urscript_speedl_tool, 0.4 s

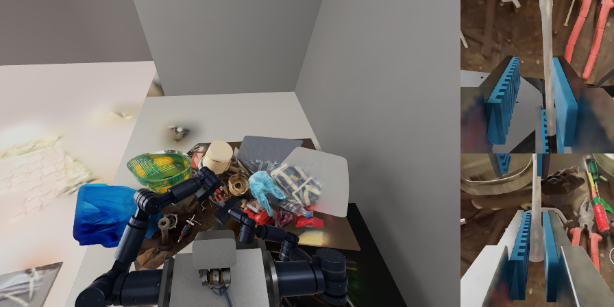R -91 1078 452, -60 59 54, 67 0 74, 8. L -130 1062 476, 1 100 0, 72 0 70, 19. Camera 1249, 0 79 62, 100 0 0

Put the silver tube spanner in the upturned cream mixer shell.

speedl(in_tool([0.021, 0.186, -0.051, -0.19, -0.48, 0.20]), a=5) # right
rq_move(255) # right
speedl(in_tool([-0.003, -0.004, -0.022, -0.01, -0.03, 0.22]), a=5) # left
rq_move(208) # left
